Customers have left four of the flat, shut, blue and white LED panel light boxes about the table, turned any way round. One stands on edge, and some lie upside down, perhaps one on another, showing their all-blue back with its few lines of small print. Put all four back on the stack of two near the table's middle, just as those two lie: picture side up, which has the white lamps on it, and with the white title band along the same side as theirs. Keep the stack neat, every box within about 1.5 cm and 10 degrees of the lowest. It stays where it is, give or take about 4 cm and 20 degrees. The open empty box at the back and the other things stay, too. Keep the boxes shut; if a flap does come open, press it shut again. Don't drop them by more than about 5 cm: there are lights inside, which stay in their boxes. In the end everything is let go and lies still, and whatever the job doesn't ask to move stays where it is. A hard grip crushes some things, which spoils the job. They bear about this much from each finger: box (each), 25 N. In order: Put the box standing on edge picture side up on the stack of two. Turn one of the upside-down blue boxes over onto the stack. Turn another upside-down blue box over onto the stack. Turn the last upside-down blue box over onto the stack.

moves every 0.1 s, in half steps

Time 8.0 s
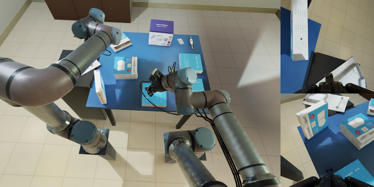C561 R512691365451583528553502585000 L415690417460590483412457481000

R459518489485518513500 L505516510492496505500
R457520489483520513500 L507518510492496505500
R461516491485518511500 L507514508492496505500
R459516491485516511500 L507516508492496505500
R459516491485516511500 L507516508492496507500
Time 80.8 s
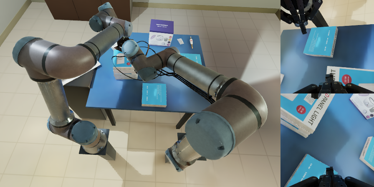C561 R514693403530590532578458546000 L486693433545583466411540479000

R531522484477482510500 L510518465483474515500
R533524484475480510500 L511522463481474515500
R529522486479482510500 L510518469485476513500
R529522486479482510500 L510520469485476513500
R531524486477482510500 L510522467483474515500
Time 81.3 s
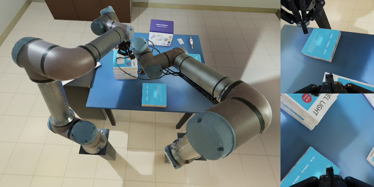C561 R519697401523594523575467557000 L487696428543583464412531465000

R533526484477480512500 L512524465483472515500
R529522486479482510500 L510520469485476515500
R529524486479482512500 L510520469485476515500
R529524484479482512500 L510522467483474515500
R531526484477480514500 L512524465483472517500
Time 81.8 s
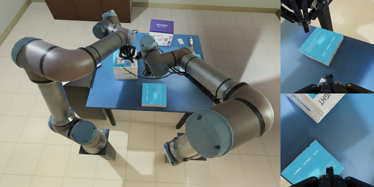C561 R523700399516598514571479567000 L489700423541583463415520451000

R527522486481482511500 L510520469485476513500
R529522486481482513500 L510522469485476515500
R529524486481480513500 L510522467485474515500
R533526484479480516500 L512524465483472517500
R527522486483482513500 L510520469485476515500
